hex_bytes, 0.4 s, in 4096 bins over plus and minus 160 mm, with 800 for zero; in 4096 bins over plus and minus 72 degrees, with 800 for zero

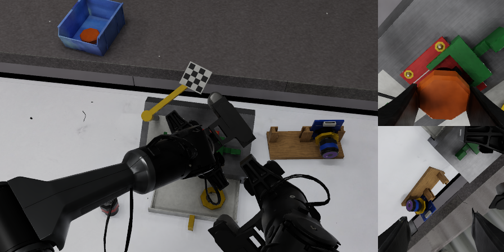R 131 554 281, 9 70 71, -64 -50 58, 56. L 22 662 421, 9 82 57, 59 41 -69, 44. Camera 758, 0 81 58, 100 0 0

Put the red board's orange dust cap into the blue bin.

8C083777D79E8156E56FF6707926257D87F87CFFFF
